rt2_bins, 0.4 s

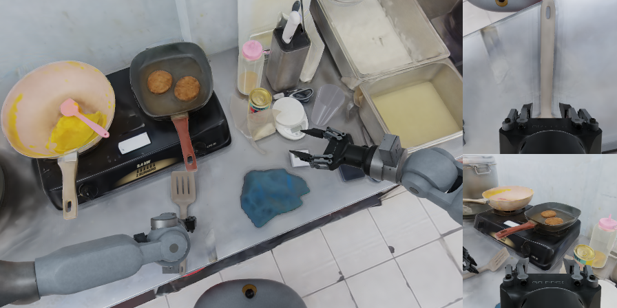R 482 -98 279, 47 76 -45, 85 -53 -1, 61. L 345 221 28, 34 0 -94, 0 100 0, 47. Camera 154 81 1064, 36 -1 -93, -3 -100 0

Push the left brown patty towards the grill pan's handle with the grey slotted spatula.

0 128 128 128 128 128 128 101 128 128 121 128 128 128 140
